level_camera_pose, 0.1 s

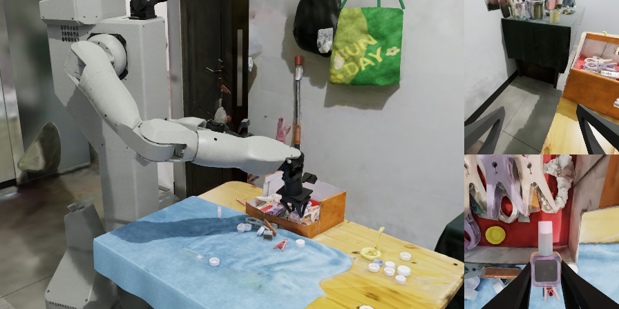R 216 803 1629, 16 97 18, 74 0 -67, 33. L 104 734 2049, 89 32 -31, -33 1 -94, 90. Camera 889, 0 34 94, 100 0 0
R554701657516597518574500433033 L526684762589532469467501406090

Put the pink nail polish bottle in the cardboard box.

R557702661516597518573500432019 L526683762589532469467501406089
